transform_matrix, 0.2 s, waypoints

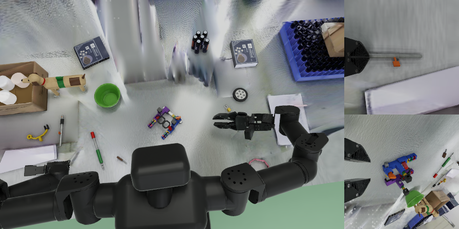R 339 -273 138, 18 87 -46, 73 20 65, 30. L 118 589 33, 0 49 -87, 100 6 3, 0. Camera 43 -41 1224, 30 -1 -96, -4 -100 -1
right matrix: -0.658 0.732 0.177 0.339 0.452 0.196 0.870 -0.273 0.602 0.653 -0.460 0.138; gripper: 0.030
left matrix: -0.061 0.998 -0.004 0.118 0.869 0.055 0.492 0.589 0.491 0.027 -0.871 0.033; gripper: 0.000

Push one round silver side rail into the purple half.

right matrix: -0.658 0.732 0.177 0.339 0.455 0.199 0.868 -0.273 0.601 0.651 -0.464 0.138; gripper: 0.031
left matrix: -0.055 0.998 -0.030 0.102 0.873 0.063 0.484 0.585 0.485 0.001 -0.875 0.036; gripper: 0.032
